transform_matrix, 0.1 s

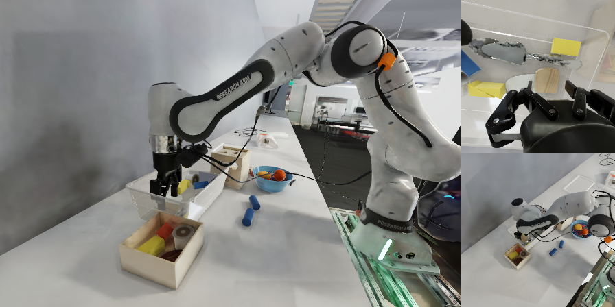R 659 181 45, -1 0 -100, -10 100 0, 74. Camera 358 622 366, 24 -93 -28, -96 -27 8
matrix: -0.995 -0.097 -0.006 0.659 -0.097 0.995 0.000 0.181 0.006 0.001 -1.000 0.045; gripper: 0.074

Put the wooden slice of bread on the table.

matrix: -0.995 -0.096 -0.006 0.659 -0.096 0.995 -0.001 0.180 0.006 -0.001 -1.000 0.040; gripper: 0.073
